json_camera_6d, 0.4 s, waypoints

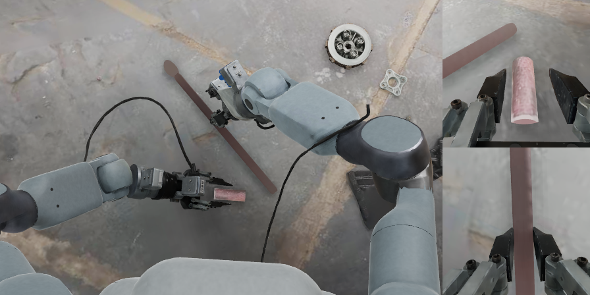R -15 -68 1471, -36 15 92, 74 -55 39, 20. L 15 111 1408, 86 16 48, -6 98 -21, 43. Camera 1442, 0 -20 -98
{"right": {"position": [-0.015, -0.068, 1.471], "rotation": [-0.562, -0.823, -0.083, 0.744, -0.546, 0.386], "gripper": 0.020}, "left": {"position": [0.015, 0.111, 1.408], "rotation": [0.500, -0.149, -0.853, -0.063, 0.976, -0.207], "gripper": 0.043}}

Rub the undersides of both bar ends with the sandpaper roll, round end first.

{"right": {"position": [-0.013, -0.068, 1.471], "rotation": [-0.563, -0.823, -0.077, 0.746, -0.546, 0.380], "gripper": 0.000}, "left": {"position": [0.019, 0.111, 1.424], "rotation": [0.503, -0.147, -0.852, -0.064, 0.977, -0.206], "gripper": 0.042}}
